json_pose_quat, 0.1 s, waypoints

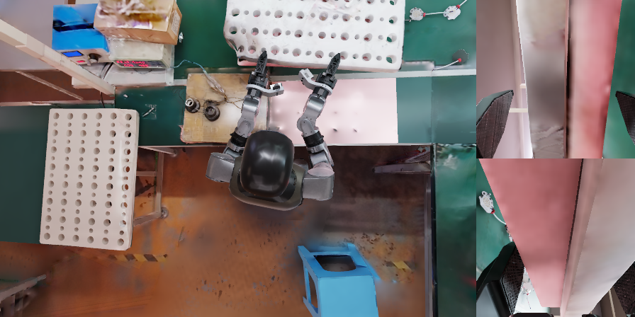R 403 -148 181, 97 -26 -2, 2 0 100, 58. L 377 71 181, 99 -12 -1, -1 0 -100, 82. Camera -1 -5 1076, 5 12 -99, 17 -98 -11
{"right": {"position": [0.403, -0.148, 0.181], "rotation": [0.558, 0.564, 0.437, 0.423], "gripper": 0.058}, "left": {"position": [0.377, 0.071, 0.181], "rotation": [0.468, -0.471, 0.531, -0.526], "gripper": 0.082}}

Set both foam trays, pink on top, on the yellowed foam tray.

{"right": {"rotation": [0.559, 0.565, 0.435, 0.424], "gripper": 0.017}, "left": {"position": [0.387, 0.070, 0.180], "rotation": [0.468, -0.476, 0.530, -0.523]}}
